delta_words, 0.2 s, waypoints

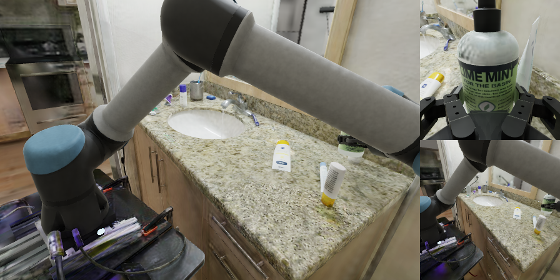R 432 295 611, 0 39 92, 100 0 0, 63. Camera 407, 1 45 89, 100 -2 0

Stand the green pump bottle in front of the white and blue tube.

R right 14 down 22 near 12 tipaway 7 ccw 3 close 40
